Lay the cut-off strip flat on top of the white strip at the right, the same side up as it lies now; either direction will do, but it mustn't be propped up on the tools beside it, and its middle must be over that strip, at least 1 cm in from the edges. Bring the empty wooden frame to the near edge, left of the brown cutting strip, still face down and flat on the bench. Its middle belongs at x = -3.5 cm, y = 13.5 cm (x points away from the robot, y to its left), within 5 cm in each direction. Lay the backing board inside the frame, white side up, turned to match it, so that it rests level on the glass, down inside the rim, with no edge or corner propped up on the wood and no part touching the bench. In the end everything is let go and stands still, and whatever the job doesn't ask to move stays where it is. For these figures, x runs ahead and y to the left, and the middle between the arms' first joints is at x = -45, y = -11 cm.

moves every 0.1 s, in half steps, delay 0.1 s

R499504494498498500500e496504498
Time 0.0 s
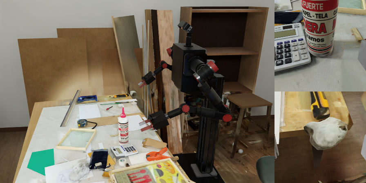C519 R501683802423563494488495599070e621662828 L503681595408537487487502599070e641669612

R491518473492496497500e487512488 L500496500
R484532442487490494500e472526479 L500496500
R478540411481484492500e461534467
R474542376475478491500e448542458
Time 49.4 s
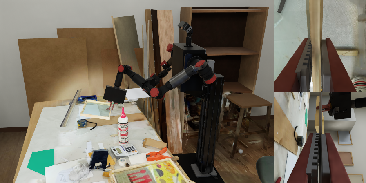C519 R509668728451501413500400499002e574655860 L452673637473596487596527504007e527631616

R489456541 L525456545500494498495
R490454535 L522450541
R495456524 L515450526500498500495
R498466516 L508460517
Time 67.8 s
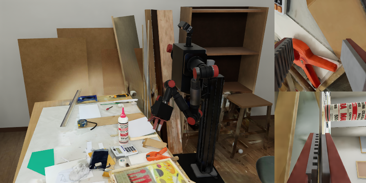C519 R518698648448514416485401493002e583676777 L528683591469584456564553555040e589678619

R498504500498500500499
R498504500496500500499
R496504498
hold
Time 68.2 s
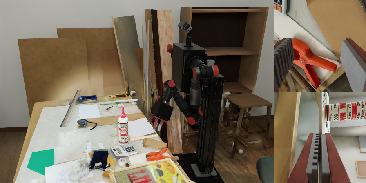C519 R518699648448512415485401495002e583676777 L528683591469584456564553555040e589678619

hold
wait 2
R500498500500500500514
R500494500500500500512
R500496500504500486506
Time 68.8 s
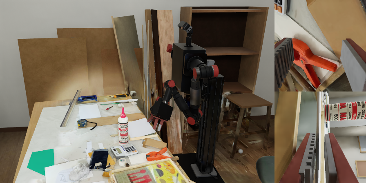C519 R518699648448512415485401495011e582676777 L528683591469584456564553555040e589678619

R498498500507500473500
R498498500509500471500
R498500502509500471500
R509496507506500483500
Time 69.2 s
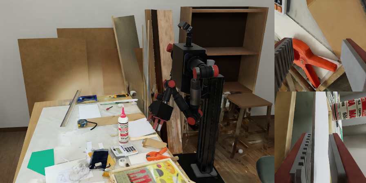C519 R517698648452528417464407489014e576677779 L528683591469584456564553555040e589678619

R519490512
R521490514
R521492514
R522490515
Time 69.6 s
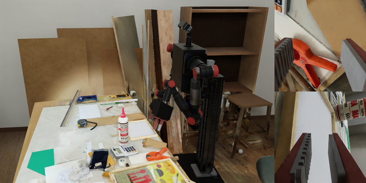C519 R522696650453529417462408489014e577677781 L528683591469584456564553555040e589678619

R515494510
R506482517500500500505
R503466528500500500505
R505448543500500500511
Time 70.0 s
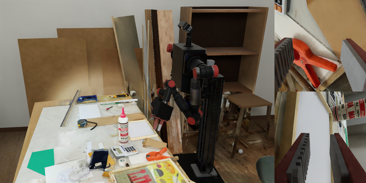C519 R524692654453529417462408489017e579678784 L528683591469584456564553555040e589678619

R506438551500500500509
R506438551500500500512
R507442549500500500509
R504456539500500500507
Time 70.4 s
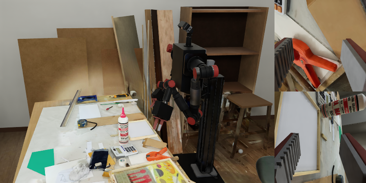C519 R525679664453529417462408489034e579679791 L528683591469584456564553555040e589678619

R503470527
R503486512
R502498502
hold
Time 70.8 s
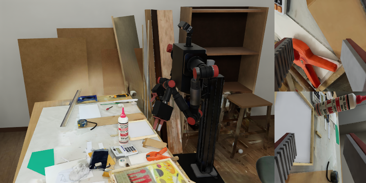C519 R525673669453529417462408490039e579679794 L528683591469584456564553555040e589678619

hold
hold
hold
hold
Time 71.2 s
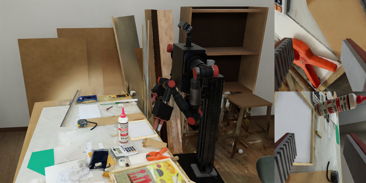C519 R525673669453529417462408490039e579679794 L528683591469584456564553555040e589678619

hold
hold
hold
hold
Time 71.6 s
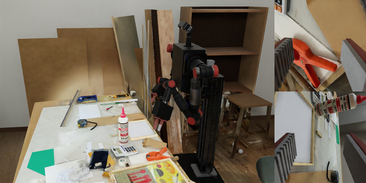C519 R525673669453529417462408490039e579679794 L528683591469584456564553555040e589678619

hold
hold
hold
hold
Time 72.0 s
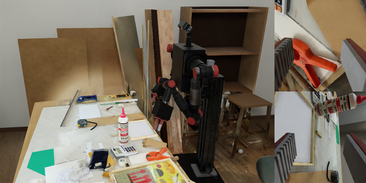C519 R525673669453529417462408490039e579679794 L528683591469584456564553555040e589678619

done
